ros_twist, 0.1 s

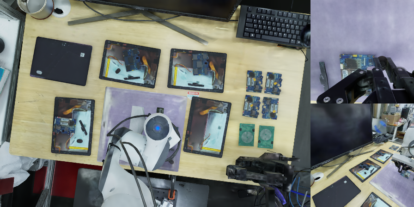R 434 -28 38, -4 -2 -100, 100 0 -4, 15. Camera 522 1 1103, -1 0 -100, 13 -99 0

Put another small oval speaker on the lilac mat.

twist: {linear: {x: -0.153, y: 0.058, z: -0.028}, angular: {x: 0.01, y: 0.00, z: 0.04}}
gripper: {position: 0.000}
